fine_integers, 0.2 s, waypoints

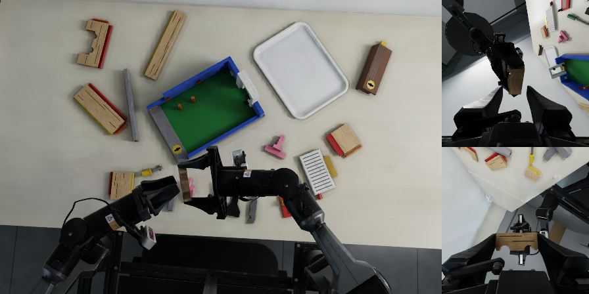R 183 51 313, -4 94 -34, -89 -19 -42, 81. L 173 87 319, 53 -85 -1, 36 24 -90, 50. Camera 127 -26 1315, 14 1 -99, 7 -100 0
18317,5109,31277,-17216,10091,7598,8143,17298,8670,31903,-995,18491,-15949,4956

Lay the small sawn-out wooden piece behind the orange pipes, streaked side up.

20563,6154,31071,-19033,8623,5788,4077,16566,10308,31462,-1183,18513,-15741,5088
